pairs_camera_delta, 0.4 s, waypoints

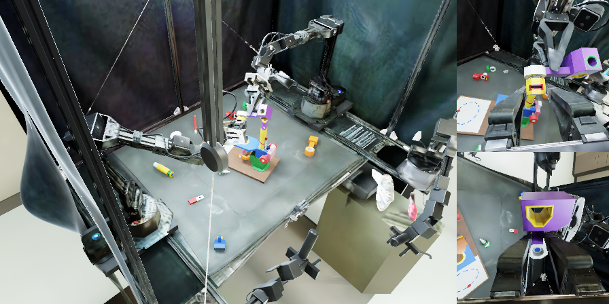R 78 -131 1099, -21 97 -12, -44 -21 -87, 18. L 38 -97 1103, 52 -54 66, 82 9 -57, 29. Camera 1017, 0 -71 -71

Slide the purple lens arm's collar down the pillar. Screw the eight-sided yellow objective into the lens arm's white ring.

R: position x=-3 y=+3 z=-10 rotation rx=-3.7 ry=+18.0 rz=-3.4 grip=-18 | L: position x=+0 y=+0 z=+0 grip=-29
